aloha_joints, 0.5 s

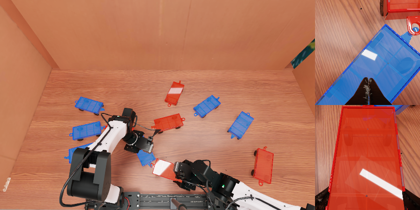R joints 56 54 10 -1 -13 -14, 114 -23 49, 20 68 -70, 96 -27 1, 71. L joints -9 94 53 -57 25 104, 226 144 64, -17 -40 -90, -93 36 2, 0. Camera 17 54 890, 48 2 -88, 1 -100 -2
[-0.149, 1.638, 0.932, -0.990, 0.435, 1.823, 0.00, 0.974, 0.950, 0.170, -0.019, -0.227, -0.251, 0.73]

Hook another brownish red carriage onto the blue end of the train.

[-0.149, 1.640, 0.925, -0.983, 0.435, 1.823, 0.00, 0.987, 0.954, 0.168, 0.003, -0.227, -0.251, 0.60]
